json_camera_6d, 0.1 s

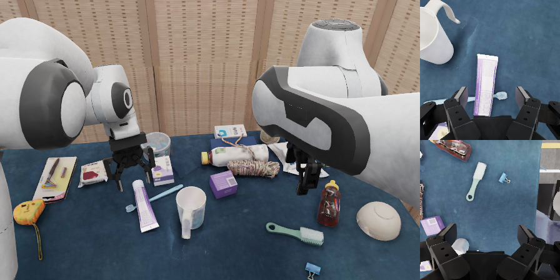R 181 75 726, -1 75 66, 8 66 -75, 85. L -214 122 973, 14 94 31, -90 25 -35, 68. Camera 850, 1 -75 -66
{"right": {"position": [0.181, 0.075, 0.726], "rotation": [0.997, -0.039, 0.066, 0.075, 0.662, -0.746], "gripper": 0.085}, "left": {"position": [-0.214, 0.122, 0.973], "rotation": [0.405, 0.233, -0.884, -0.903, 0.252, -0.347], "gripper": 0.068}}

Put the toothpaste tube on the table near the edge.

{"right": {"position": [0.181, 0.075, 0.726], "rotation": [0.997, -0.039, 0.066, 0.075, 0.662, -0.746], "gripper": 0.085}, "left": {"position": [-0.207, 0.127, 0.995], "rotation": [0.321, 0.204, -0.925, -0.936, 0.220, -0.277], "gripper": 0.068}}
